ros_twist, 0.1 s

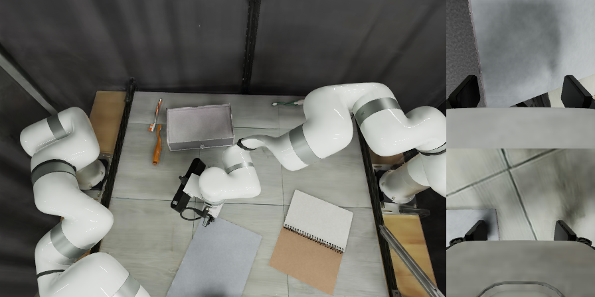R -92 82 5, 4 -1 -100, 93 -36 4, 89. L -416 32 1, 48 -19 -86, 80 -31 52, 89. Camera -344 56 984, 44 1 -90, 4 -100 1

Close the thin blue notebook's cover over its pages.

right_twist: {linear: {x: 0.000, y: 0.000, z: -0.006}, angular: {x: 0.00, y: 0.00, z: 0.00}}
right_gripper: {position: 0.089}
left_twist: {linear: {x: 0.049, y: -0.020, z: 0.009}, angular: {x: -0.01, y: 0.02, z: -0.01}}
left_gripper: {position: 0.089}
